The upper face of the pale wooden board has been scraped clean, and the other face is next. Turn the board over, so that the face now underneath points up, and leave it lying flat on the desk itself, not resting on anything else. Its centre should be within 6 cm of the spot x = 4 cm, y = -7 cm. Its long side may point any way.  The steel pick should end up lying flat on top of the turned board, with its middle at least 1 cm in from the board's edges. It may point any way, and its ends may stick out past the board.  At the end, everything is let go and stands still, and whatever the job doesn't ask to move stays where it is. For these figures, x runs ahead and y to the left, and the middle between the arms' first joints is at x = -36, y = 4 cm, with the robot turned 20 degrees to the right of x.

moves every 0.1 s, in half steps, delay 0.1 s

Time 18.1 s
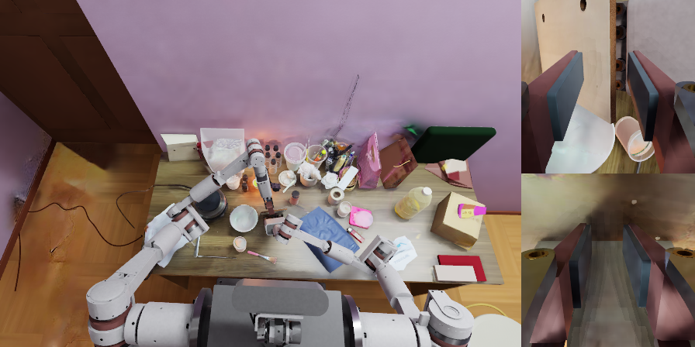C563 R510813358492584554401500486021e597775299 L508778353519593468513466407029e428743336

R499500498503500501500 L505474515503498501500
R504500476 L513486522505496502500
R503500461505500502500e499530449 L517490525505494502500e500466518
R505500457508500503500e500536437 L516488523505494502500e496464520
R506504445505500502500 L511488526506496504500
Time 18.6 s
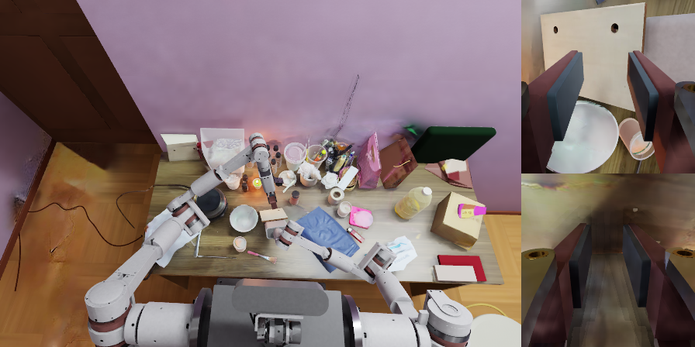C563 R510813355492581558401500487021e596779293 L511774357519594472516469406029e430737339

R509502446507500501500 L515490526505496502500
R506500445507500501500e505528439 L517490525505496502500
R508502445507500501500e503530429 L514488524505496502500
R505502444507500501500 L516488523505496502500
R506502450507500501500 L516490523505494502500e509472509
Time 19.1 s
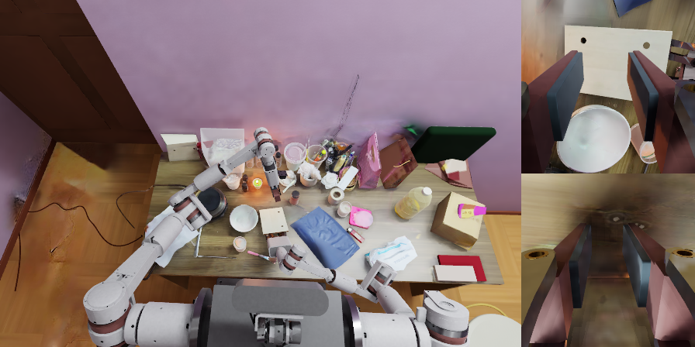C563 R512813341491577563401500487021e598786278 L514771364518596477521474406029e432731342

R505502455507500501500e505522430 L512492519505496502500e504478509
R505502455507500501500e503522416 L506494513
R505504453 L504496504
R506502459503498501500
R505500466e500512433
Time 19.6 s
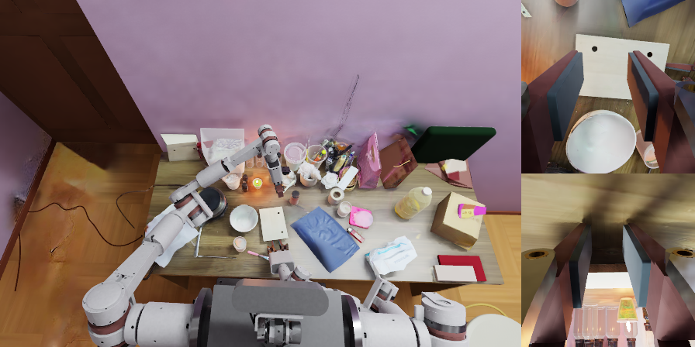C563 R513813330491573568401500487021e599790263 L516770367517596480523476406029e434727343

R505502469e492512421
R503504479
R501502493
hold
hold
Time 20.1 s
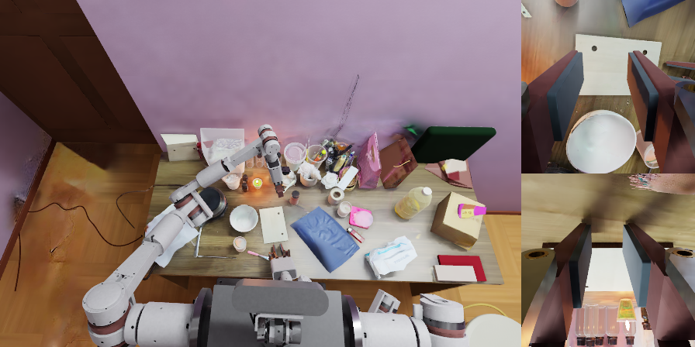C563 R515814325491572568401500486021e600792253 L516770367517596480523477406029e434727343

R500486496493500499540 L477510480500502504490
R501474493487500497540 L454518461502506508490
R498480496494502501528e471500487 L467514474500506504493
R498492501498502501509e488500481 L490506494
hold
